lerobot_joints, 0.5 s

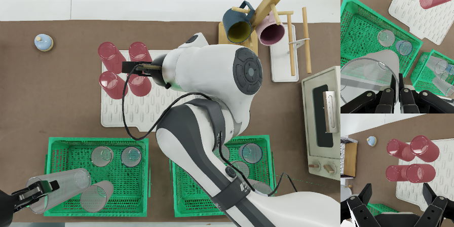R joints 17 20 16 -88 22 138 19, 639 53 288, 27 56 -78, 10 -82 -56, 87. L joints -7 -45 -7 -136 -25 101 -34, 340 250 342, 13 -35 -93, 45 -81 37, 7. Camera 453 -16 879, 11 -2 -99, -1 -100 2
{"right_j1.pos": 17.3, "right_j2.pos": 19.5, "right_j3.pos": 15.7, "right_j4.pos": -87.8, "right_j5.pos": 22.3, "right_j6.pos": 137.9, "right_j7.pos": 18.8, "right_grip.pos": 100, "left_j1.pos": -7.1, "left_j2.pos": -45.0, "left_j3.pos": -7.2, "left_j4.pos": -135.6, "left_j5.pos": -24.8, "left_j6.pos": 101.4, "left_j7.pos": -34.4, "left_grip.pos": 8}

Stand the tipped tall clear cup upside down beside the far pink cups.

{"right_j1.pos": 5.6, "right_j2.pos": 6.3, "right_j3.pos": 22.6, "right_j4.pos": -108.5, "right_j5.pos": 65.2, "right_j6.pos": 142.8, "right_j7.pos": -12.0, "right_grip.pos": 100, "left_j1.pos": -14.7, "left_j2.pos": -34.5, "left_j3.pos": 0.7, "left_j4.pos": -136.4, "left_j5.pos": -45.0, "left_j6.pos": 114.1, "left_j7.pos": -16.5, "left_grip.pos": 0}
